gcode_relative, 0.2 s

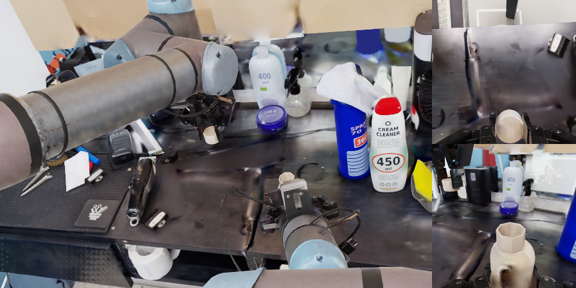R 621 218 74, 66 56 -50, 64 -77 0, 47. L 669 425 147, 0 0 -100, -26 97 0, 35. Camera 87 -176 844, 53 54 -66, 54 -81 -23

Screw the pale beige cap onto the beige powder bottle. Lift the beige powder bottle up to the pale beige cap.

T1 G91 G1 X0.0 Y0.0 Z0.3 A0.0 B0.0 C0.0 S7.1
T2 G91 G1 X-8.8 Y-96.4 Z17.0 A0.0 B-0.1 C0.0 S0.3
